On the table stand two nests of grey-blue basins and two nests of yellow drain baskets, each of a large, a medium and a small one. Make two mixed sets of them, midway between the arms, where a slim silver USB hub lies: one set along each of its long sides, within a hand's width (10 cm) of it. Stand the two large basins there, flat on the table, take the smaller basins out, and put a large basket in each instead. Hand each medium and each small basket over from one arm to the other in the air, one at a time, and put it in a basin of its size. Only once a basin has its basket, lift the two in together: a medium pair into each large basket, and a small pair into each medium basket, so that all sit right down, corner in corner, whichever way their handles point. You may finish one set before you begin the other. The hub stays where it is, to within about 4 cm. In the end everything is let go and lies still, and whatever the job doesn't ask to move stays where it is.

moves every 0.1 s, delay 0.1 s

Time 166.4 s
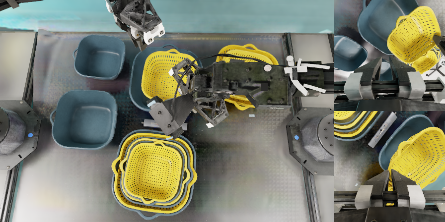C572 R516639302488597519441477578002 L489625332514597481564477427016

R497498496500499501499 L506496496501501497500
R497497496 L505495497501500497500
R497496497 L503494497
R498496497 L502495497
R498495497 L501494497
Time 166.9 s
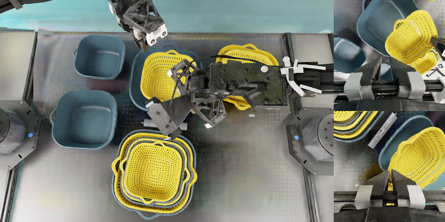C572 R516639302488597519441477578002 L490625332515597481563476426016

R498495497 L501494497
R499495497 L501494497
R499496498 L501493497
R500496499 L501493497
R500497500 L501494498
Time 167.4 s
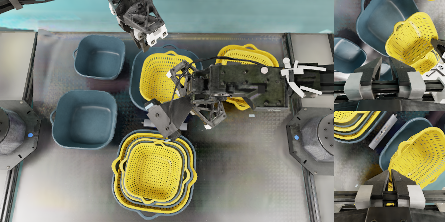C572 R515639301488597519441477577002 L491625331515597481563476426016

R500497500 L501494499
R500498500 L500495499
R500498500 L500496500
L500497500
hold
